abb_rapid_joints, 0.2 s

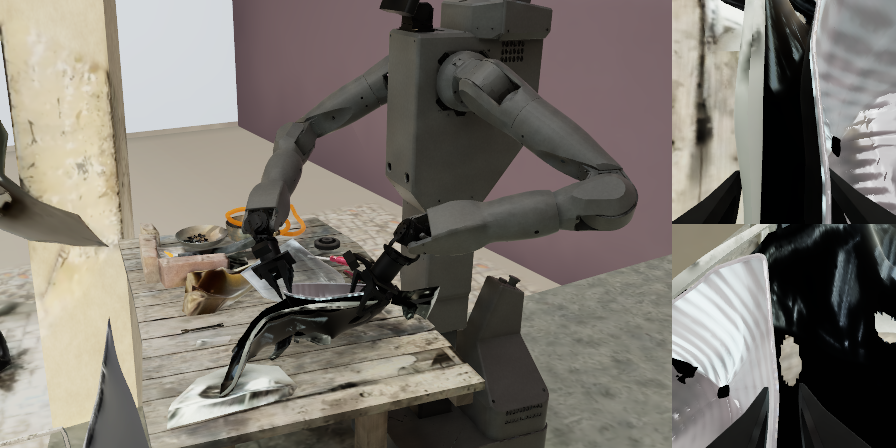R joints -58 -15 90 71 -72 -25 25, 549 241 142, -6 84 -53, 88 -20 -43, 20. L joints -38 58 9 -122 77 37 -23, 416 379 152, 58 -15 -80, -6 -99 14, 54. Camera 982 1752 894, -33 -88 -34, -94 35 0
T_ROB_R: MoveAbsJ [-58.0,-15.5,89.8,71.4,-71.8,-25.1,25.2], vmax, fine, tool0;
T_ROB_R: g_MoveTo 20.1;
T_ROB_L: MoveAbsJ [-37.5,58.5,8.6,-122.4,77.1,36.8,-22.5], vmax, fine, tool0;
T_ROB_L: g_MoveTo 53.9;

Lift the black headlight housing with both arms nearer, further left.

T_ROB_R: MoveAbsJ [-58.0,-15.5,89.9,71.4,-71.8,-25.1,25.2], vmax, fine, tool0;
T_ROB_R: g_MoveTo 0.0;
T_ROB_L: MoveAbsJ [-37.5,58.5,8.5,-122.5,77.1,36.6,-23.4], vmax, fine, tool0;
T_ROB_L: g_MoveTo 12.8;
